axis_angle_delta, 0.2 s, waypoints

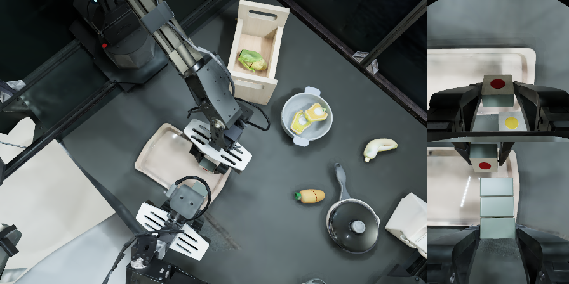R -169 38 63, 52 13 -84, 26 -97 0, 37. L -69 85 43, -26 -7 -96, 23 -97 1, 36. Camera -123 4 710, 15 17 -97, 73 -69 -1

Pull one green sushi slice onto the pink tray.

right position: 0.0 0.0 0.0; gripper: 2.1
left position: 0.3 0.3 -2.0; rotation: 0.32 -0.87 -0.37 0.7; gripper: 2.1
